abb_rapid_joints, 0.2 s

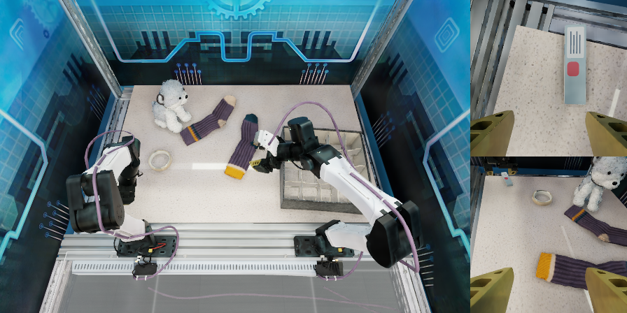R joints 26 70 51 -21 -37 -37, 257 -64 222, 27 81 -51, 96 -23 14, 65. L joints 9 85 47 -60 -26 -95, 181 410 70, -20 42 -88, 96 25 -10, 65. Camera -174 3 956, 50 0 -87, 0 -100 0
T_ROB_R: MoveAbsJ [26.1,69.6,51.0,-21.4,-36.6,-36.8], vmax, fine, tool0;
T_ROB_R: g_MoveTo 64.7;
T_ROB_L: MoveAbsJ [9.1,84.9,46.9,-59.8,-26.0,-95.0], vmax, fine, tool0;
T_ROB_L: g_MoveTo 64.9;

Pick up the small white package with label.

T_ROB_R: MoveAbsJ [27.1,69.6,50.9,-15.1,-38.6,-36.5], vmax, fine, tool0;
T_ROB_L: MoveAbsJ [9.5,83.9,46.1,-52.4,-24.6,-89.9], vmax, fine, tool0;
T_ROB_L: g_MoveTo 65.4;
